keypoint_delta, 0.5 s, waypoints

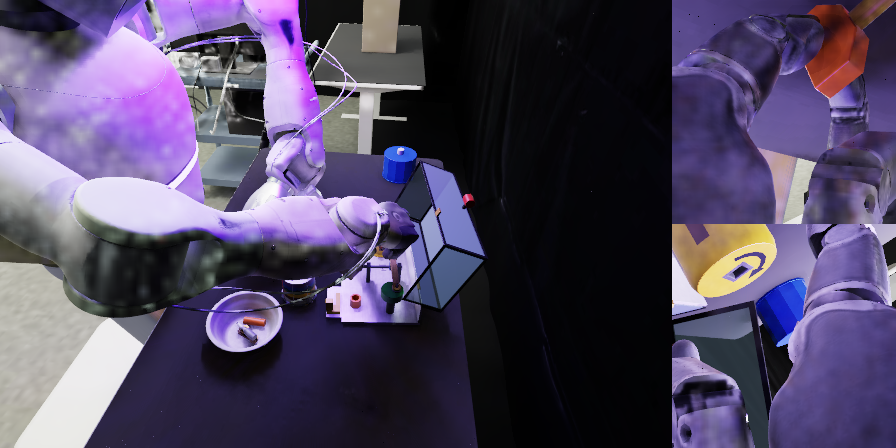R 88 547 646, -8 85 52, -99 0 -16, 80, tips -60 -47 196, -59 -145 201, -27 -77 97, -7 -80 92, 12 -87 82. L -163 610 666, -2 100 -8, -38 -8 -92, 7, tips -43 83 185, -41 104 190, -27 81 97, -7 82 90, 12 88 79. Camera 653, 0 63 78, 100 0 0

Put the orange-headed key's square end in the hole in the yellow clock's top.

R500500500504500501496500499t500499500i500501500 L505489502506500503498499491
